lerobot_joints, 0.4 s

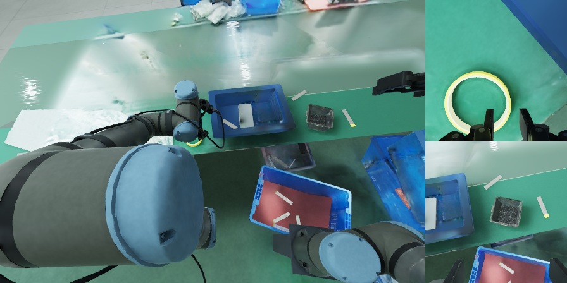R joints -73 -54 -111 -78 84 15, 374 -337 437, 48 1 -88, 2 -100 -1, 88. L joints -81 -93 -132 -46 91 39, 410 213 60, 0 0 -100, -50 -86 0, 30. Camera 23 44 797, 44 11 -89, 12 -99 -7
{"right_j1.pos": -72.6, "right_j2.pos": -54.3, "right_j3.pos": -110.5, "right_j4.pos": -78.3, "right_j5.pos": 83.6, "right_j6.pos": 14.5, "right_grip.pos": 100, "left_j1.pos": -81.3, "left_j2.pos": -92.8, "left_j3.pos": -132.1, "left_j4.pos": -45.9, "left_j5.pos": 91.5, "left_j6.pos": 38.7, "left_grip.pos": 34}

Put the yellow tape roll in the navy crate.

{"right_j1.pos": -72.6, "right_j2.pos": -54.3, "right_j3.pos": -110.5, "right_j4.pos": -78.3, "right_j5.pos": 83.6, "right_j6.pos": 14.5, "right_grip.pos": 100, "left_j1.pos": -81.5, "left_j2.pos": -94.4, "left_j3.pos": -133.2, "left_j4.pos": -43.3, "left_j5.pos": 91.4, "left_j6.pos": 38.6, "left_grip.pos": 35}
